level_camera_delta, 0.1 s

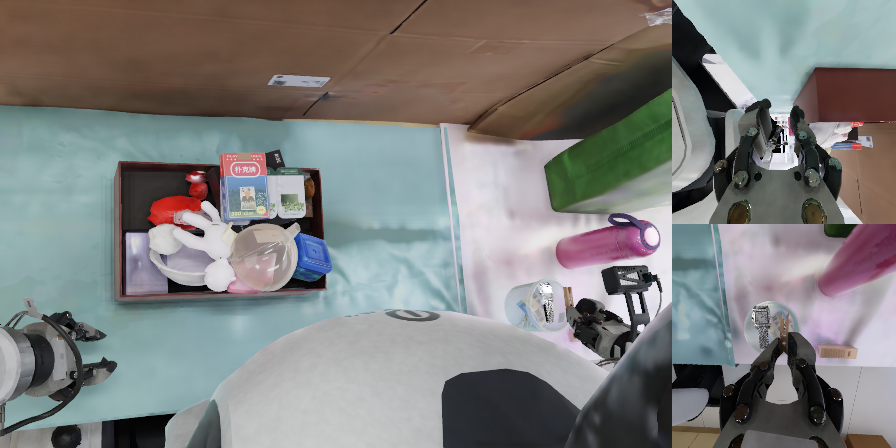R 761 856 55, -5 86 50, 100 1 8, 10. L 34 876 -5, 59 80 8, -14 1 99, 23. Camera 972, 37 91 18, 93 -37 0

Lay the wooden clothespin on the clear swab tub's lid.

R500505499500500500490 L500500500500500500501
